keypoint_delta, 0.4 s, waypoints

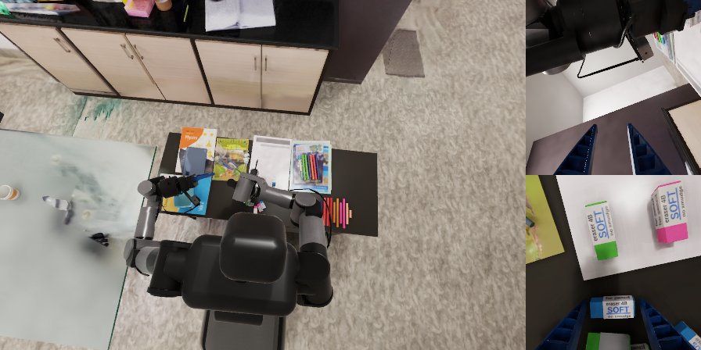R -55 1249 290, 5 99 16, 96 0 -29, 54. L -224 1047 329, 96 -1 28, -10 92 37, 29. Camera 1266, 1 95 30, 100 -1 0

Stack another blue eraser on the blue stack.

R500500500518500494481500506 L500500500500504502501496498
